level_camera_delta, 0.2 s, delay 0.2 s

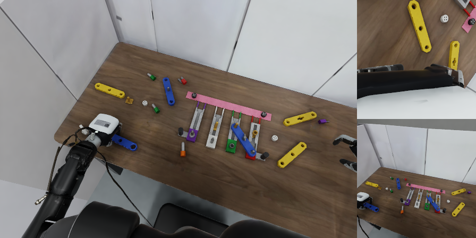R 537 671 208, -26 94 24, -26 -31 91, 47, tips -49 124 171, -44 188 168, -39 122 101, -55 121 97, -76 122 92. L -259 795 307, -1 100 -6, 43 6 90, 30, tips 29 132 176, 27 178 174, 27 120 107, 46 120 106, 67 124 106. Camera 807, 0 90 44, 100 0 0

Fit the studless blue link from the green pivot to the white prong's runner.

R500500500500500500498t500500500i500500500 L559427502500512501484t500500500i500500500
